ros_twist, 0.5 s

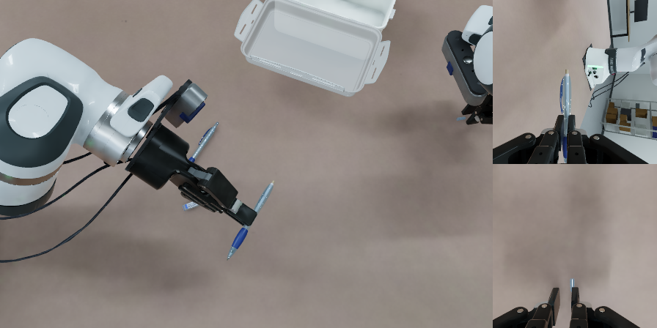R 471 -421 29, -1 1 -100, 98 18 -1, 17. L 226 -7 160, -43 -81 -41, -26 -32 91, 8. Camera 0 -3 799, 43 -1 -90, 0 -100 1

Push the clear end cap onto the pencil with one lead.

right_twist: {linear: {x: 0.000, y: 0.000, z: -0.003}, angular: {x: 0.00, y: 0.00, z: 0.00}}
right_gripper: {position: 0.017}
left_twist: {linear: {x: 0.000, y: 0.000, z: 0.000}, angular: {x: 0.00, y: 0.00, z: 0.00}}
left_gripper: {position: 0.005}
